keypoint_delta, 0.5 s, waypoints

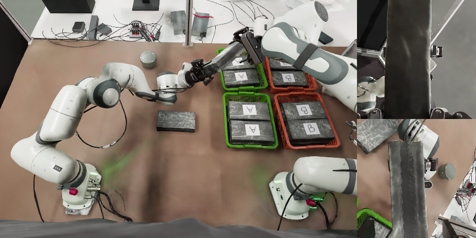R 244 673 656, -48 81 34, -56 -58 59, 88. L 149 740 632, 58 -78 -23, -56 -59 58, 49. Camera 1095, -1 90 44, 100 1 0

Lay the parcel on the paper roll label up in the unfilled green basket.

R491518508496497503502501498 L500500499523523478479477523
